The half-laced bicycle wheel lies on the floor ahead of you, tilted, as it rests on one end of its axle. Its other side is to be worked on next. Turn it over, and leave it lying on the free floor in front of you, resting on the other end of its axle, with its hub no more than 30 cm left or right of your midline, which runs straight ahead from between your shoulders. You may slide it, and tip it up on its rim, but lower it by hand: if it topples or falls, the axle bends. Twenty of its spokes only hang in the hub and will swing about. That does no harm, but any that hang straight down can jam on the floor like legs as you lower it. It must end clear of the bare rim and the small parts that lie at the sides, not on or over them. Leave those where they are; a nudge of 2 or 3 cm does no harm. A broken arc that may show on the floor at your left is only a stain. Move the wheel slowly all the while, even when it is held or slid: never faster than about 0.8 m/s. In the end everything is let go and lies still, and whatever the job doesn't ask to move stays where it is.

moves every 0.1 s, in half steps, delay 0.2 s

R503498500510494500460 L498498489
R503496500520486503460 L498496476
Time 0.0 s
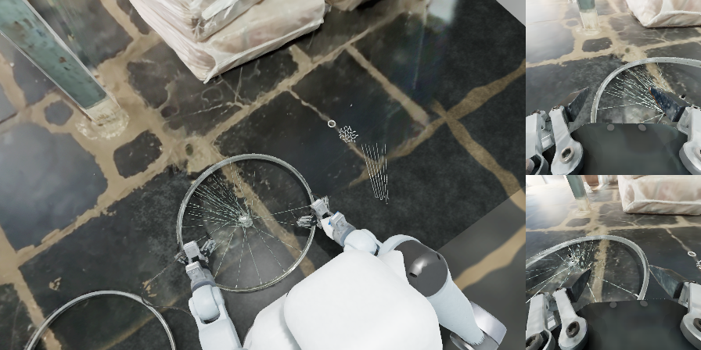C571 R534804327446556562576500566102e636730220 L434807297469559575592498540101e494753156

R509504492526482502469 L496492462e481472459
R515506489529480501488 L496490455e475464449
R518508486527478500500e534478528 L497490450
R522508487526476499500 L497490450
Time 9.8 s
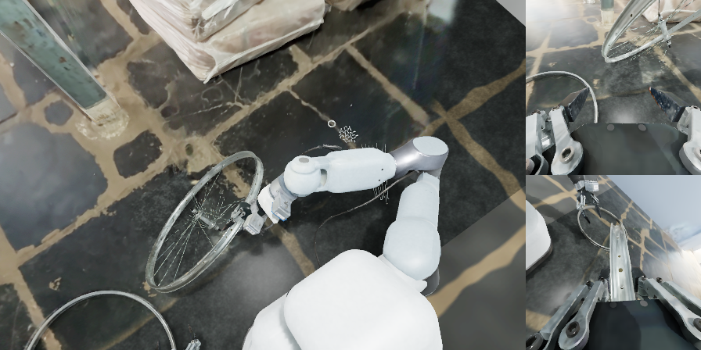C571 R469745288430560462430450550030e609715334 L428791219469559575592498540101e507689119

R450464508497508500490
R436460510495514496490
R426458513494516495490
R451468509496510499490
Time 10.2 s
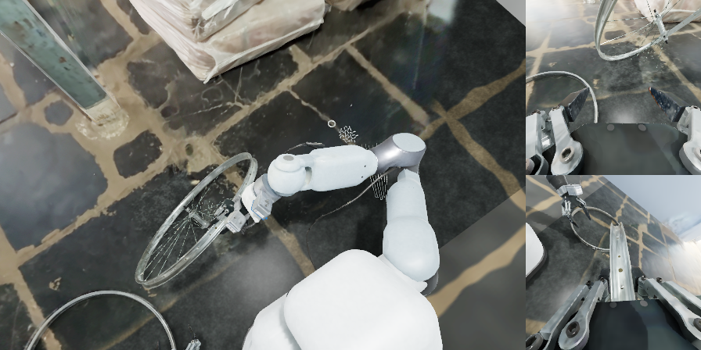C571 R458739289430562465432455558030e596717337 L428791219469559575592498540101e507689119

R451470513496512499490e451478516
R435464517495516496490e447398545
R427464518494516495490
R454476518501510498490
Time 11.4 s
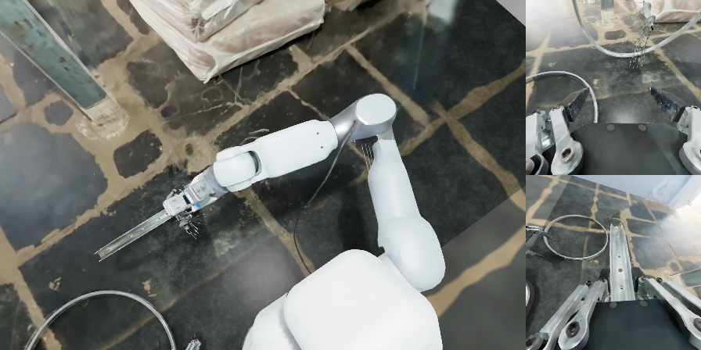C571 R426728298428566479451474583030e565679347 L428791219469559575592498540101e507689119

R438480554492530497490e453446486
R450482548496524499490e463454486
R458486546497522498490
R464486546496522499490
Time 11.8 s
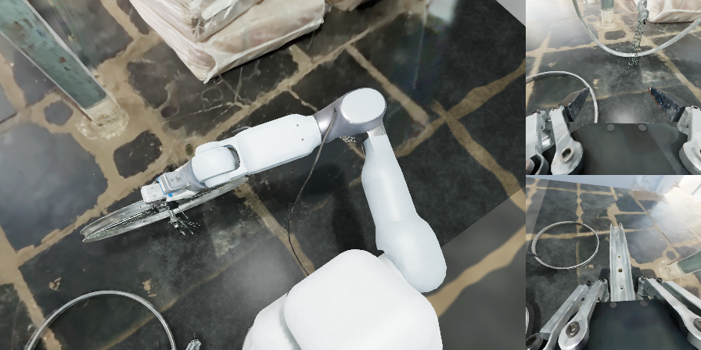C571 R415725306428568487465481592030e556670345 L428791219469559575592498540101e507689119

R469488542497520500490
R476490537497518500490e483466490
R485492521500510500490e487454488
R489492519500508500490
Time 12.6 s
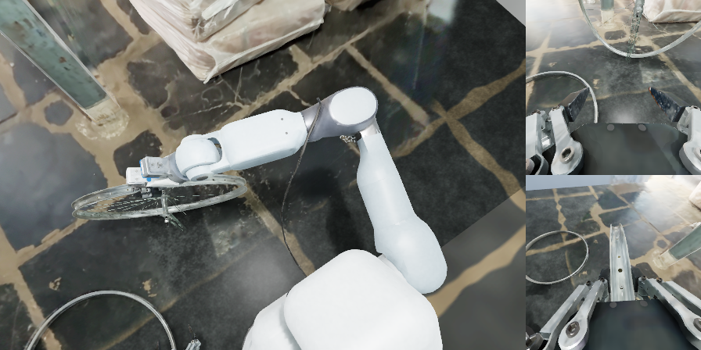C571 R408724316427569497484487598030e550662342 L428791219469559575592498540101e507689119

R491494518500508500490
R490492517500508500490e489462485
R495494511e492462487
R498494506
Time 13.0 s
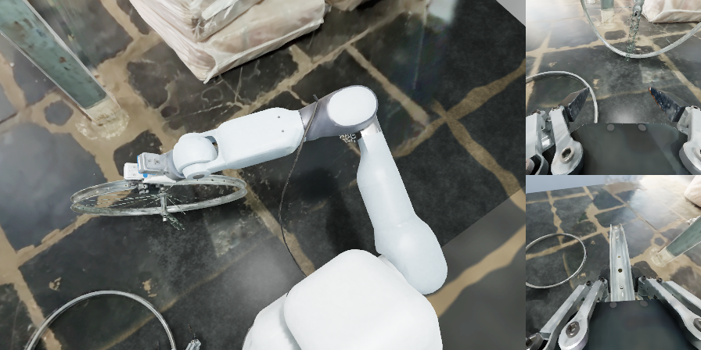C571 R406723319428569499488489599030e548657340 L428791219469559575592498540101e507689119

R498494503
R498494503
R498494503
R498494503
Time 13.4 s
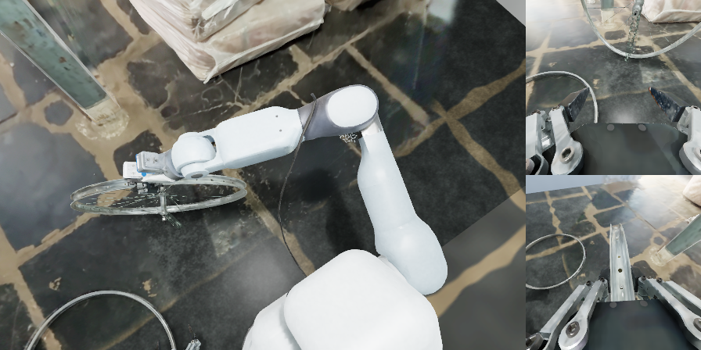C571 R406723319428569499488488599030e548653339 L428791219469559575592498540101e507689119

R498494503
R498496503
R499496502
R499496502
R499496502
R498496499
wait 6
R491496518497512500490
R486494537494522501490
R485496558490530503490
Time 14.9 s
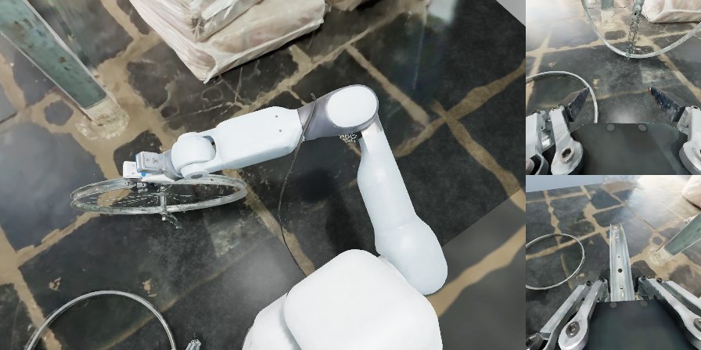C571 R406723320428569502492488599030e547653338 L428791219469559575592498540101e507689119

R486496569488536503490e488494493
R494496572486538502490e492490494
R501498573488536503490
R512498575488536506490
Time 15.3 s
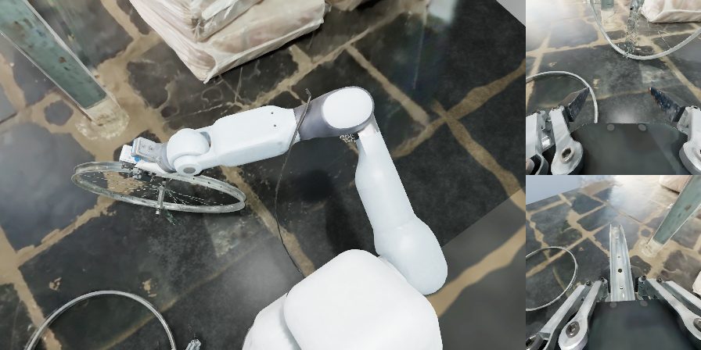C571 R404723333429569514517497599030e546654338 L428791219469559575592498540101e507689119

R520500574486534505490
R514500548490522503490
R521500543491518506490
R530502550487522508490
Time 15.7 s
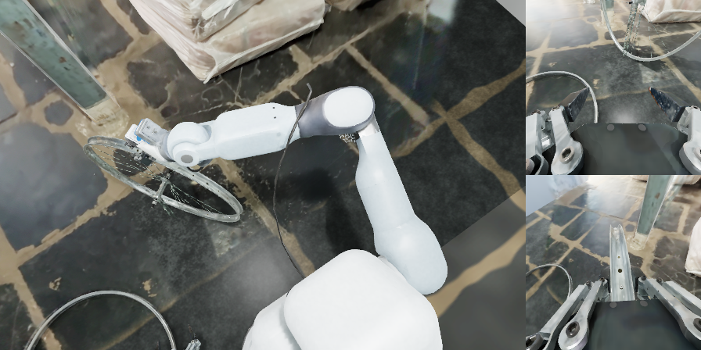C571 R407723347432569525538504592030e548656339 L428791219469559575592498540101e507689119

R535504553487522508490
R537506547488518506490
R542508544487514508490
R546512546486514509490
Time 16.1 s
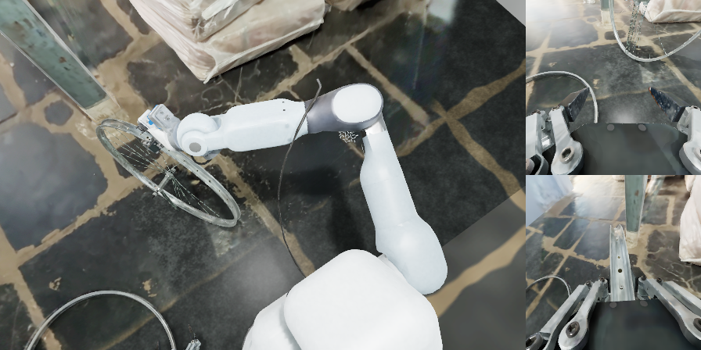C571 R414723357434568530552512585030e554658342 L428791219469559575592498540101e507689119

R531508533490510507490
R530512530490504507490
R538516533487504508490
R550522550486506509490
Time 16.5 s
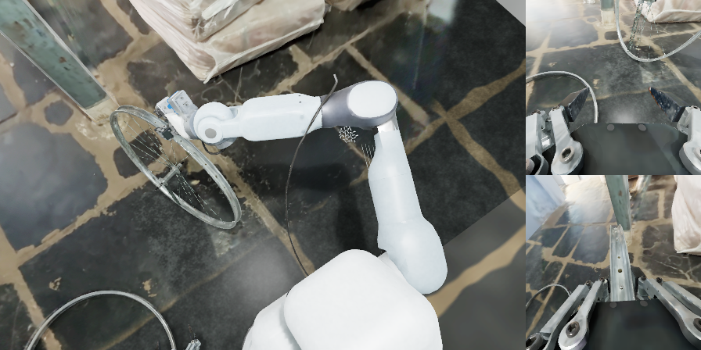C571 R421725365432567530556521580030e563661345 L428791219469559575592498540101e507689119

R535518530491504506490e542528511
R533522529489502505490e538532508
R537526534487500508490
R549534548486502509490
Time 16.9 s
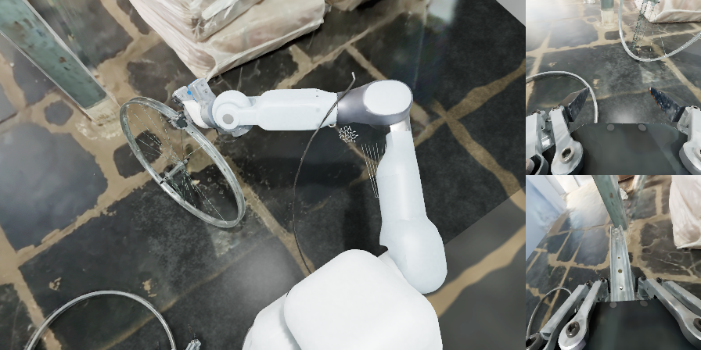C571 R429727374430566528558529576030e573666347 L428791219469559575592498540101e507689119

R536528532489502505490
R536530529490502503490
R544538532488502506490
R554546542486502505490
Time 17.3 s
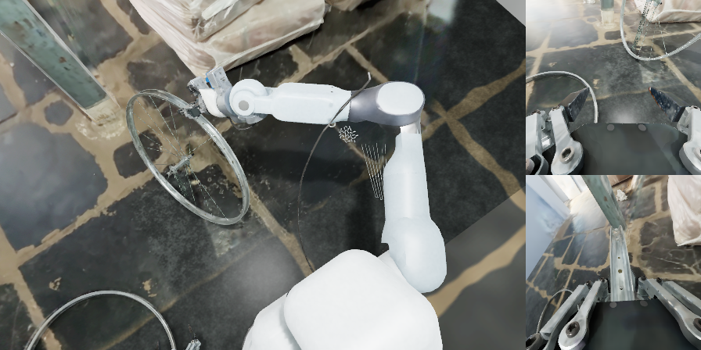C571 R436729383427563526557537573030e581670348 L428791219469559575592498540101e507689119

R542542534490502500490
R546546529490504500490
R553552526489502502490
R561558528488504503490
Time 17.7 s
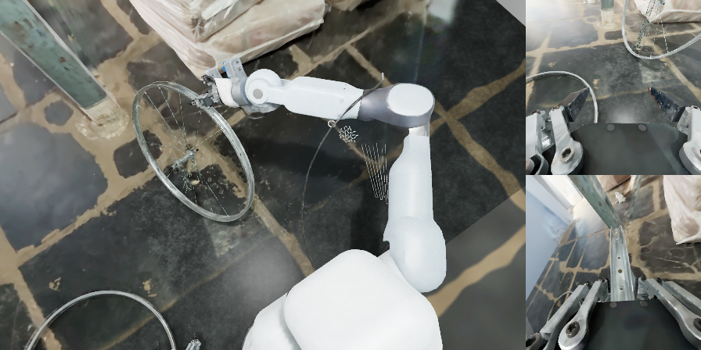C571 R444731393424560525557544569030e588673347 L428791219469559575592498540101e507689119

R549554518490502500490
R551556518490502497490
R559560518488504499490
R569566521487504501490
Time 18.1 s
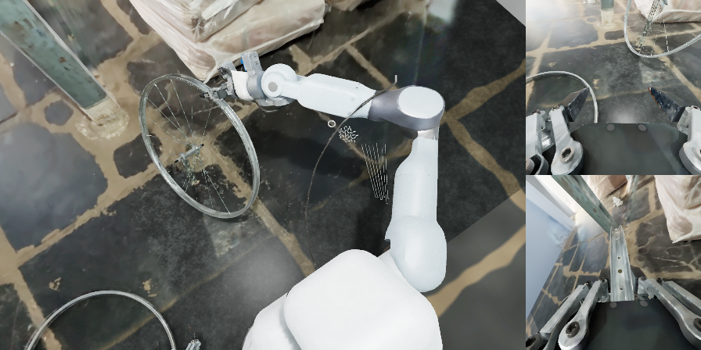C571 R453734400422557524556550566030e595676346 L428791219469559575592498540101e507689119

R552560511490502497490
R555562510491504496490
R563564512490504497490
R574570517488504499490
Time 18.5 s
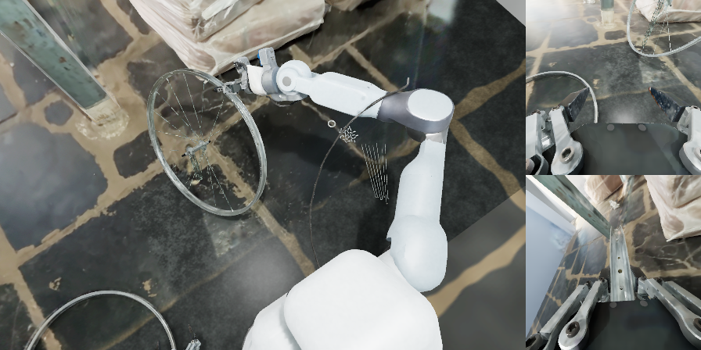C571 R462736407420555525557554562030e601678345 L428791219469559575592498540101e507689119

R555564506491502496490
R554564500491504496490
R554540505490504503490
R562540513489504505490
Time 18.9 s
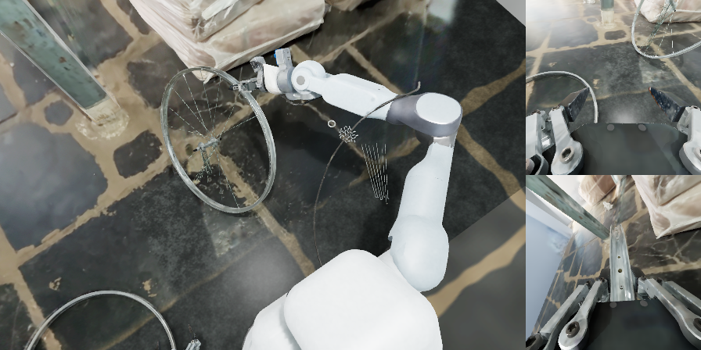C571 R474744412421556527559557557030e607680343 L428791219469559575592498540101e507689119

R547530510493502502490
R551530512493504502490
R559534511492506504490
R569540514490506503490
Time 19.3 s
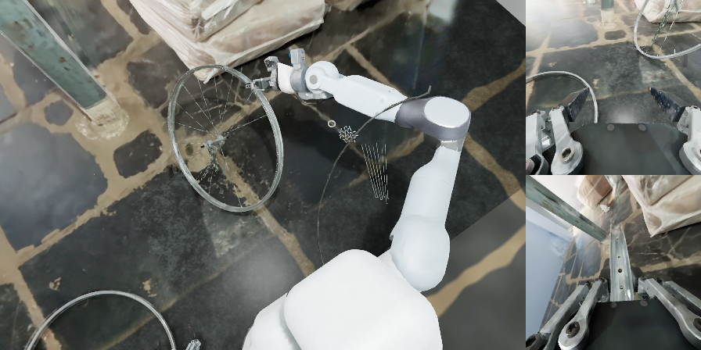C571 R485747417420554528559560554030e613681341 L428791219469559575592498540101e507689119

R551534508493504502490
R551534505493504502490
R559538504493504502490
R570540509490506503490
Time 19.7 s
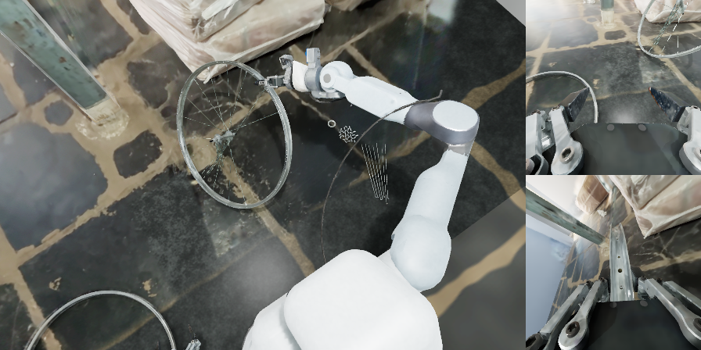C571 R496750421420552530559564549030e618682339 L428791219469559575592498540101e507689119

R552536506493504500490
R552536504494504501490
R560540499493504502490
R574544504490506503490
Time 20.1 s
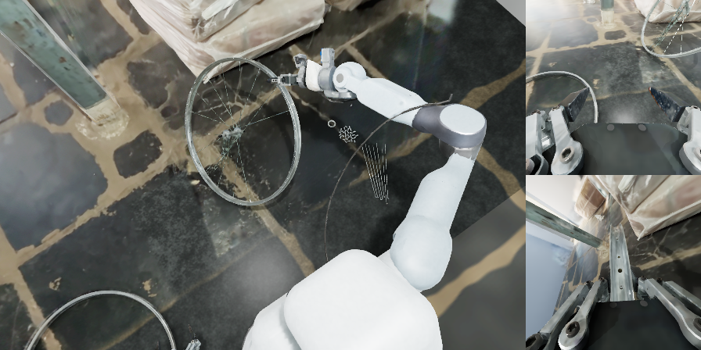C571 R506753425420550532560566546030e622683336 L428791219469559575592498540101e507689119

R556538504492504501490
R556538501493504500490
R563540499492504501490
R574542500490506503490
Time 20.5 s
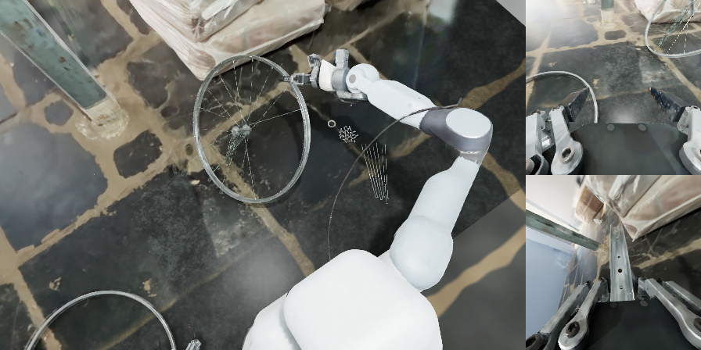C571 R518756429420548535559569542030e626684334 L428791219469559575592498540101e507689119

R559538501493504500490e518514486
R557536500494504501490
R562540496493504502490
R576542498492506501490
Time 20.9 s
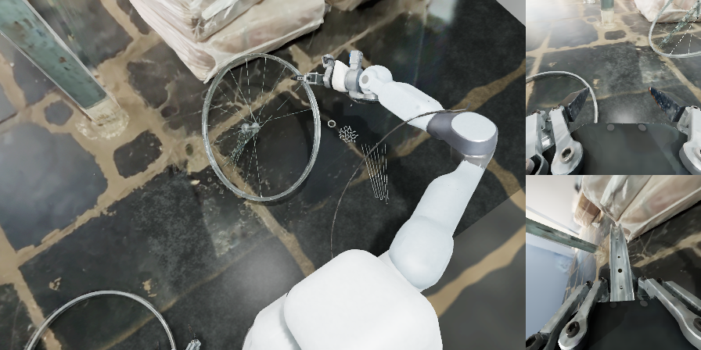C571 R529759432420547537559571539030e630685331 L428791219469559575592498540101e507689119

R559536501493506500490
R557536497494504501490
R559538491492502504490
R569538494492504504490
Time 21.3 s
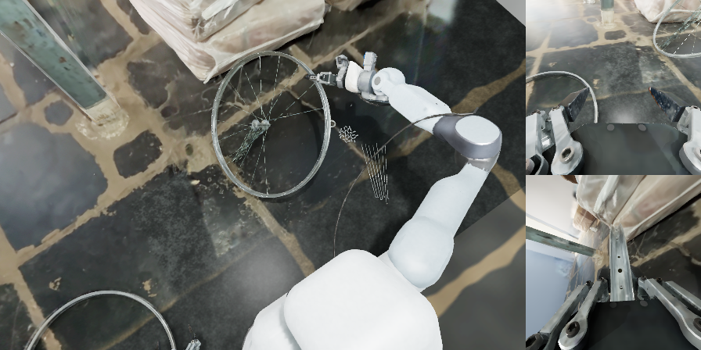C571 R542762434421546540559572535030e632686329 L428791219469559575592498540101e507689119

R560532497494506501490
R562534496494508501490
R567540487492506504490
R573546482492506504490
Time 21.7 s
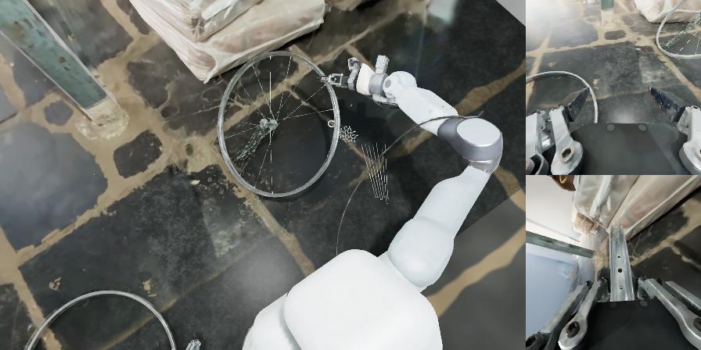C571 R553765436421544542558575532030e634687328 L428791219469559575592498540101e507689119

R553540485493506502490
R551540481493506502490
R557534477492506507490
R571538475492510507490
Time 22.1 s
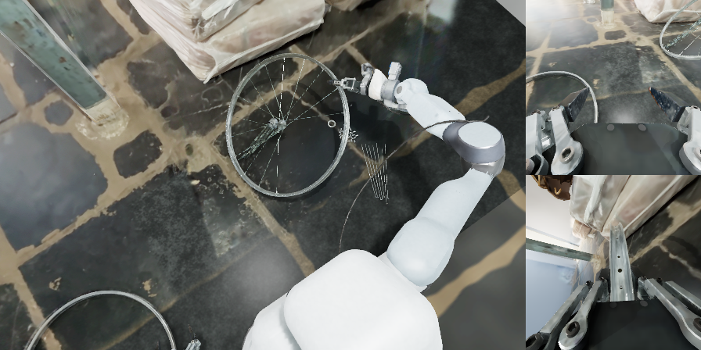C571 R564771434422543544558577527030e636689326 L428791219469559575592498540101e507689119

R556528481496508505490
R553526479498508506490
R561532475497510508490
R573536472494510508490
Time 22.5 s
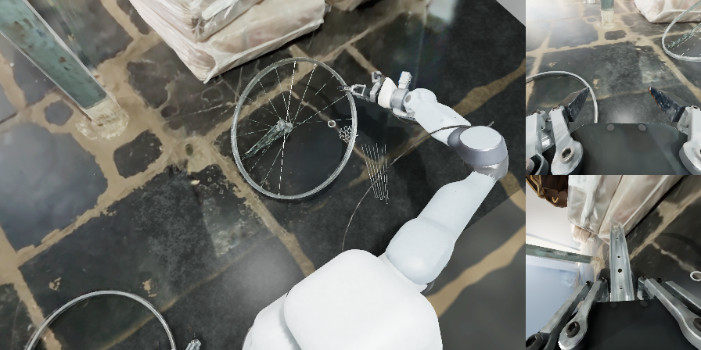C571 R575776431422541548556580522030e638690324 L428791219469559575592498540101e507689119

R555526479496508505490
R551526475496508505490
R557532470497510508490
R566536464496510509490
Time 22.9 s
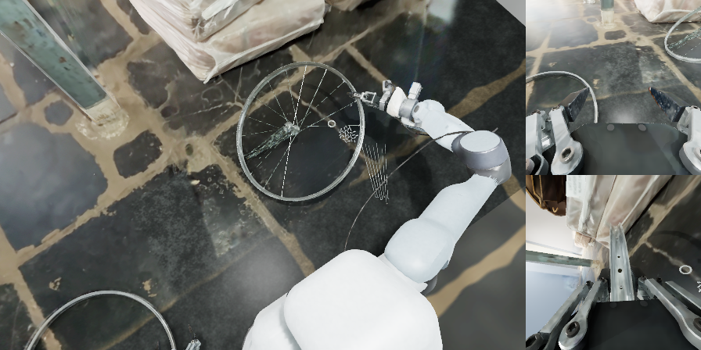C571 R585781428424539552554582518030e639691322 L428791219469559575592498540101e507689119

R553526472495508506490
R541522475496506505490
R535522473498506506490
R533522475498506506490e509514487
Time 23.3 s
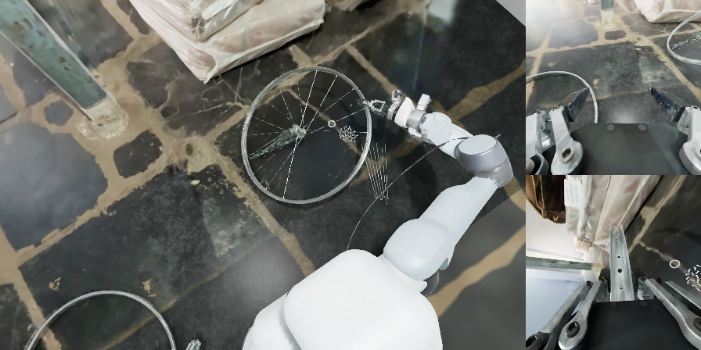C571 R595786423425536555551585513030e640693320 L428791219469559575592498540101e507689119

R525518479498504503490e509512487
R523514482498504503490
R522512484
R519510484498504503490
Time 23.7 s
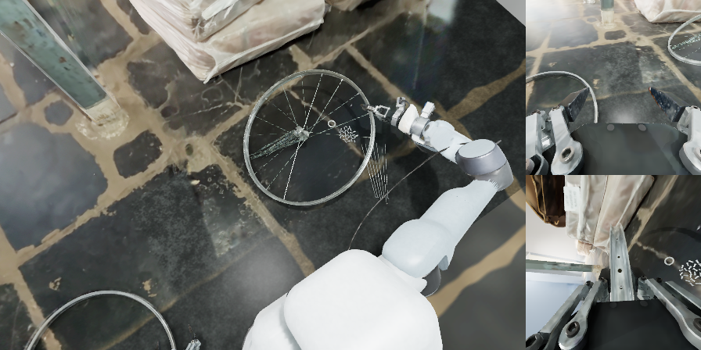C571 R599790420426535558549586511030e641695319 L428791219469559575592498540101e507689119

R518510486
R516510485
R516510485499502504490
R512508487
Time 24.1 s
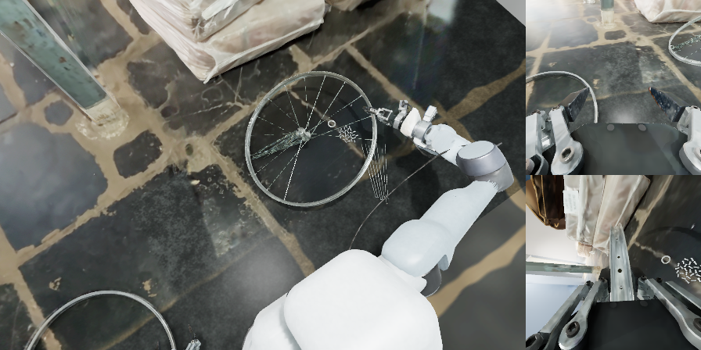C571 R602791418427535559549587510030e642696319 L428791219469559575592498540101e507689119

R509504492
R506502492
R506500492e507502490
R505500494
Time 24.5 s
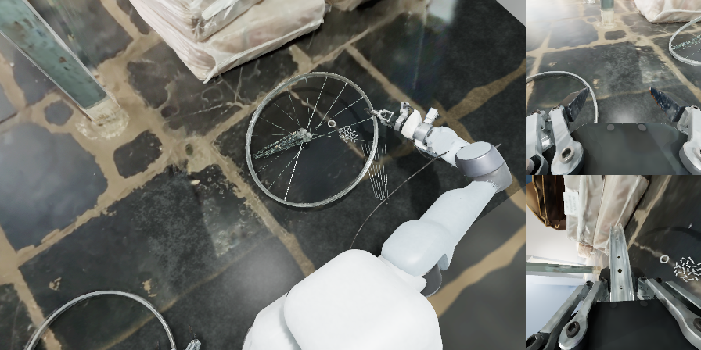C571 R603792418427534559548587510030e642697318 L428791219469559575592498540101e507689119

R505500494
R504500495
R502498497
hold
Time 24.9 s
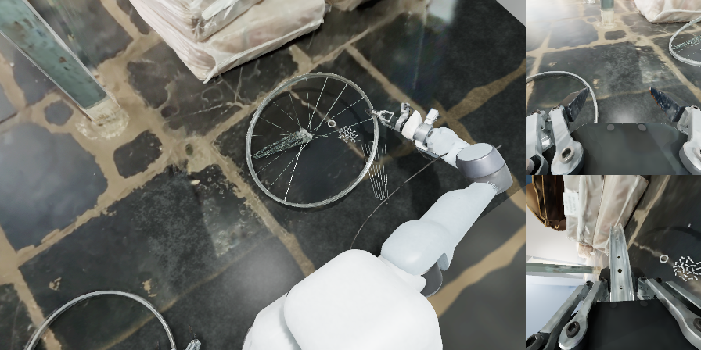C571 R603792417427534559548587509030e642697318 L428791219469559575592498540101e507689119

hold
hold
hold
R519514484500504503490
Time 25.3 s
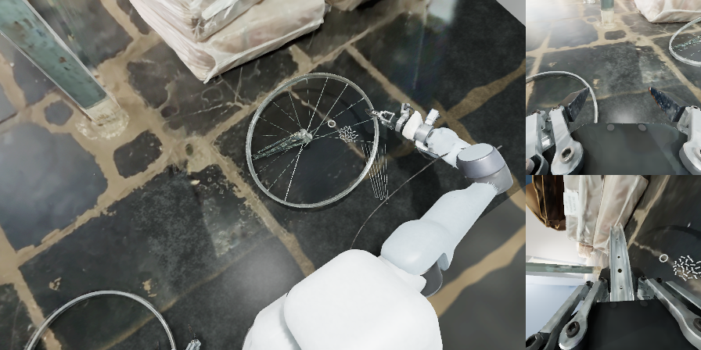C571 R604792417427534559548587509030e642698317 L428791219469559575592498540101e507689119

R538530468498510506490
R545548459498512506490
R540550455498510506490
R536548457496508505490
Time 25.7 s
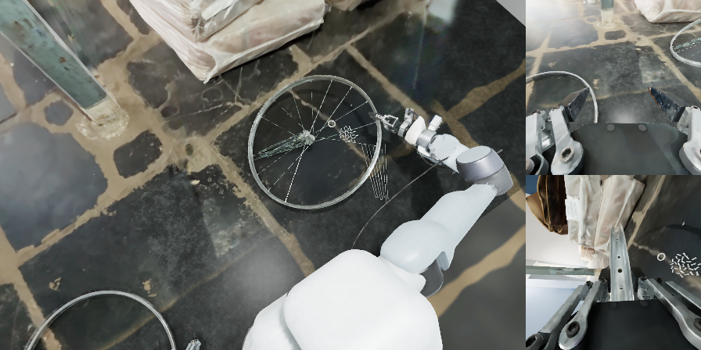C571 R609796412429530563543590507030e643700316 L428791219469559575592498540101e507689119

R533550455496508505490e510540470
R531556451496510505490e510548463
R530554455496512505490
R512556454498510506490
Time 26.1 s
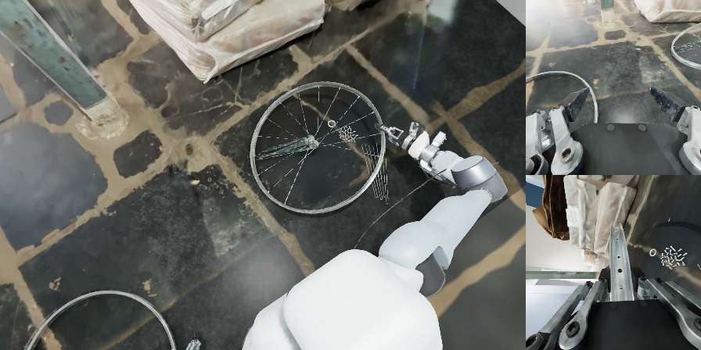C571 R616804403431527568538592502030e643708312 L428791219469559575592498540101e507689119

R498562452497510508490
R491554458496508505490e502540467
R465544467496504502490e509526467
R449534478498506503490
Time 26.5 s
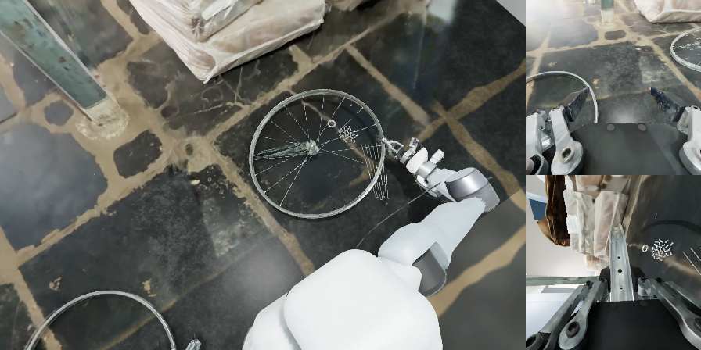C571 R616814395434524572533594499030e643715308 L428791219469559575592498540101e507689119

R438534477498504506490
R429536475495504506490
R428534479496504505490e502526474
R431528482e501530468
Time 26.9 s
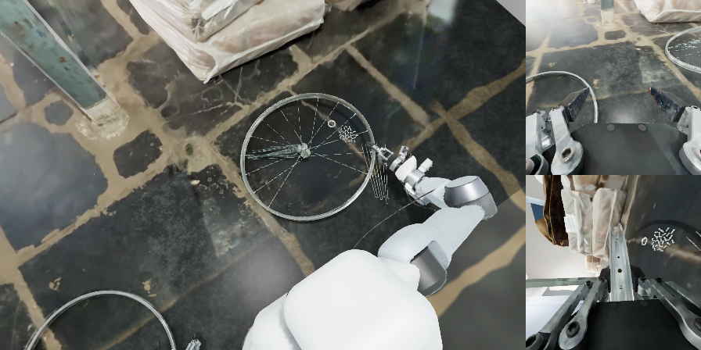C571 R607819392437523574531595498030e643719303 L428791219469559575592498540101e507689119

R433526483498502506490
R431526486498502506490
R428526487496502505490
R425526487496502505490e489536475
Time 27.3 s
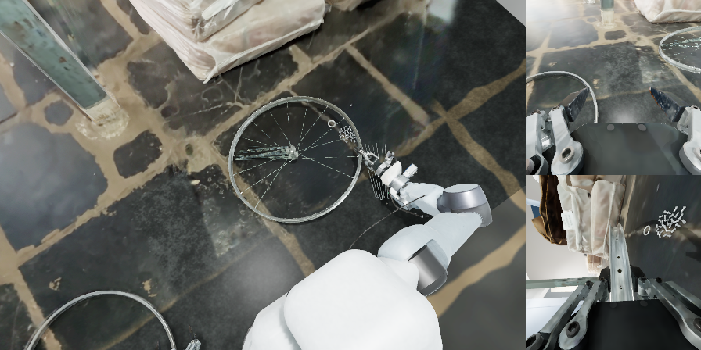C571 R594824390438521575529596497030e642724299 L428791219469559575592498540101e507689119

R425528487498502506490e484544468
R432528487498504506490
R439530488498502506490
R446530493500502507490
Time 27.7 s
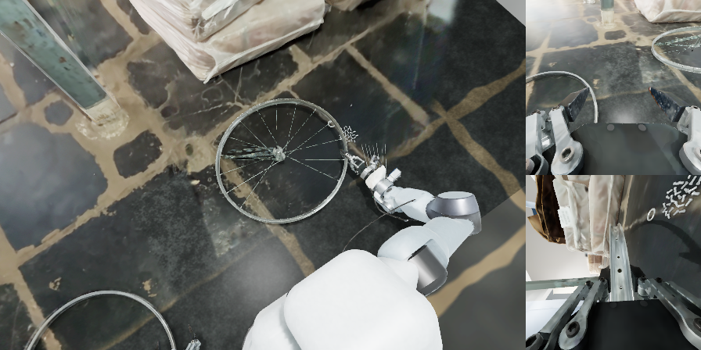C571 R581829387438520576525597495030e639731296 L428791219469559575592498540101e507689119

R452530492
R460524493e474536481
R474518495499500502490e483526483
R490524493496502505490
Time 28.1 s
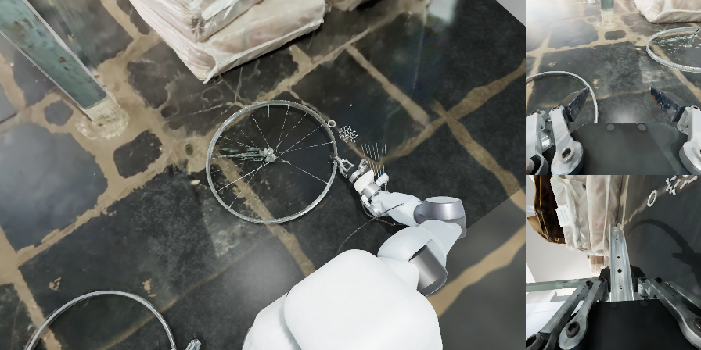C571 R572833387438517577522597496030e633738294 L428791219469559575592498540101e507689119

R496526492
R496522495500500503490
R496520495
R495520494499500502490
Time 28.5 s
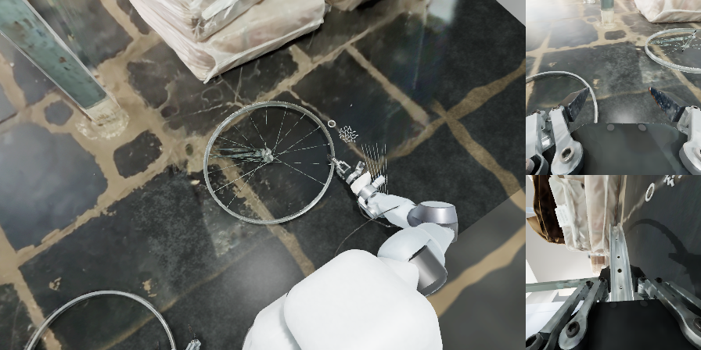C571 R571837386438516577519598495030e629743292 L428791219469559575592498540101e507689119

R494520495499500502490
R495522494498500503490
R494518495
R494510495
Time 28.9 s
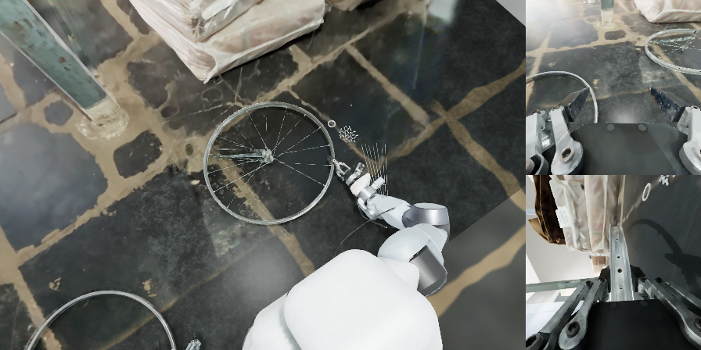C571 R572840386439515577517598495030e626746292 L428791219469559575592498540101e507689119

R491506496
R492506494
R492506494
R492506494
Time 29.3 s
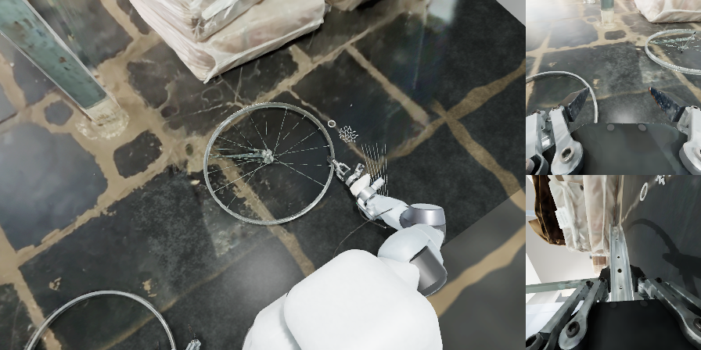C571 R572840386439515577517598495030e624747292 L428791219469559575592498540101e507689119

R492506494
R494504495
R495504496
R497502498
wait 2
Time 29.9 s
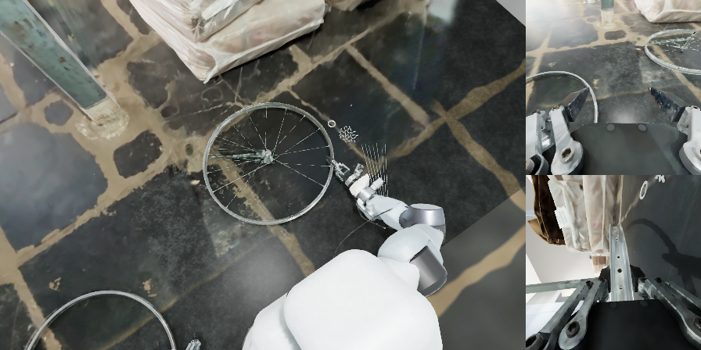C571 R571841386438515577517598494030e624747292 L428791219469559575592498540101e507689119

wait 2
R500502500500500500532
R500502500500500500532
R500500500502500501526
R503502500500500500509
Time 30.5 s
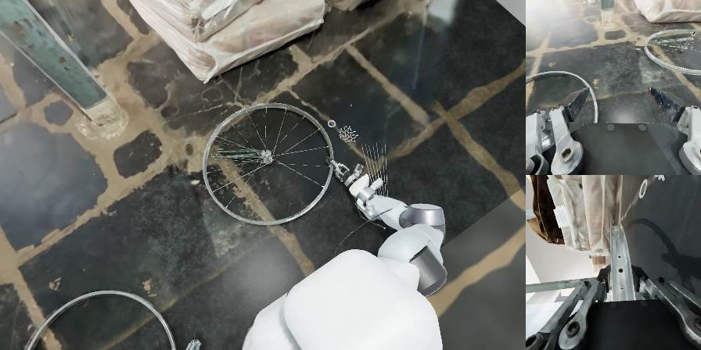C571 R570841385438515577517598495052e624747292 L428791219469559575592498540101e507689119

R504504498
hold
R504500501
hold
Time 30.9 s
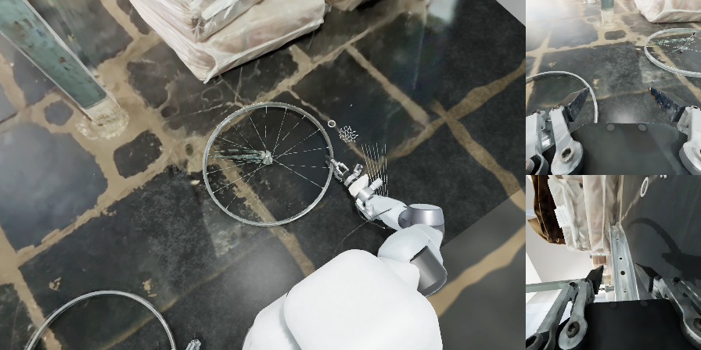C571 R570841385438515577517598495060e624747292 L428791219469559575592498540101e507689119

R526496485501500498506
R548490468500500500506
R560488459500500500518
R554482457500500500516
